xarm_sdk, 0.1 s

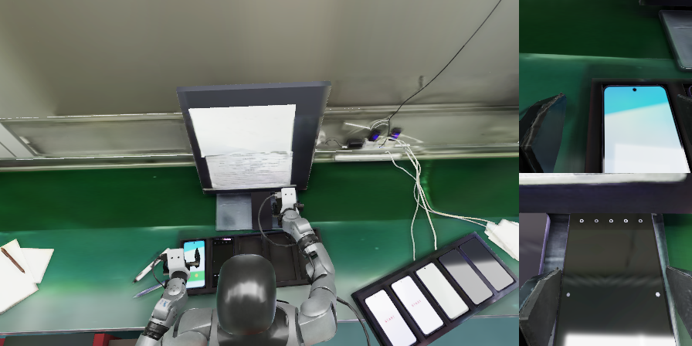R 452 -111 32, 76 3 -65, 5 -100 1, 76. L 256 242 75, 91 7 -42, 7 -100 0, 79. Camera -113 -19 1086, 56 1 -83, -1 -100 -2
right.set_servo_cartesian([452.3, -110.9, 31.8, 179.3, -49.7, 3.2])
right.set_gripper_position(805)
left.set_servo_cartesian([256.2, 241.8, 75.5, -179.8, -65.3, 4.1])
left.set_gripper_position(845)

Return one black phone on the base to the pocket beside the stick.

right.set_servo_cartesian([456.3, -112.1, 40.3, 179.4, -45.4, 2.5])
right.set_gripper_position(372)
left.set_servo_cartesian([256.3, 241.9, 75.7, -179.9, -65.3, 4.2])
left.set_gripper_position(850)
